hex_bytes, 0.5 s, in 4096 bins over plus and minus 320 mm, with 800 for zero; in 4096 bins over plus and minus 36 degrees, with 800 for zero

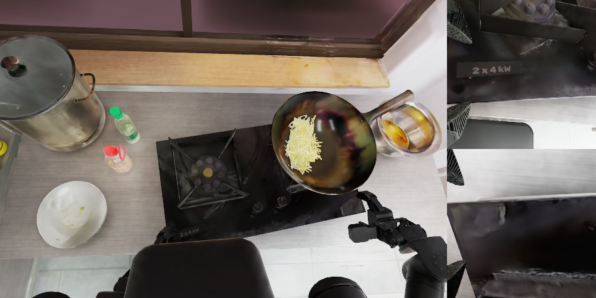R 572 949 123, 3 91 42, -18 -41 89, 95. L -75 935 5, 34 82 45, 18 41 -89, 79. Camera 1076, 7 94 34, 100 -8 0

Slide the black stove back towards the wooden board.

8008028267FB7FD80827D80F81F83680080080027C
